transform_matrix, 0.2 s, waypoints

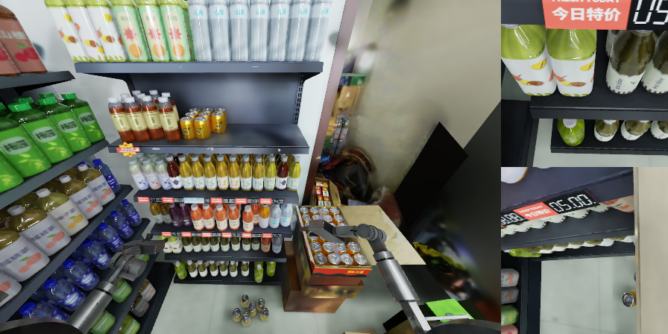R 624 -297 -459, 49 52 -70, -4 -79 -62, 63. L 628 541 -545, 73 1 -68, 1 -100 0, 96. Base. Camera 55 0 344, 83 1 -56, 0 -100 -1
right matrix: 0.872 -0.039 0.488 0.624 -0.328 -0.787 0.523 -0.297 0.364 -0.616 -0.699 -0.459; gripper: 0.063
left matrix: 0.681 0.012 0.732 0.628 0.010 -1.000 0.007 0.541 0.732 0.003 -0.681 -0.545; gripper: 0.096
base: 0.000 0.000 0.000

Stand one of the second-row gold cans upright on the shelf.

right matrix: 0.874 0.017 0.486 0.621 -0.282 -0.797 0.535 -0.297 0.397 -0.604 -0.691 -0.462; gripper: 0.062
